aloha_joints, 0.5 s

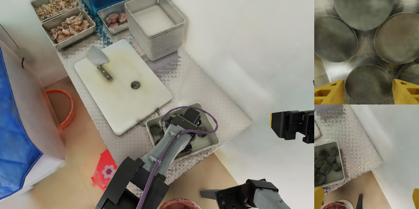R joints -21 58 98 -90 -5 -11, 176 -279 357, 63 -14 -76, -15 -99 5, 93. L joints -47 109 73 -56 0 -53, 222 -11 26, -4 4 -100, 10 -99 -4, 47. Camera 93 85 750, 43 -10 -90, -22 -97 0
[-0.825, 1.907, 1.266, -0.979, 0.000, -0.927, 0.51, -0.361, 1.015, 1.706, -1.565, -0.093, -0.192, 1.00]

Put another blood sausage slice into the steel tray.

[-0.840, 1.881, 1.248, -0.985, -0.030, -0.954, 0.46, -0.361, 1.015, 1.706, -1.565, -0.093, -0.192, 1.00]
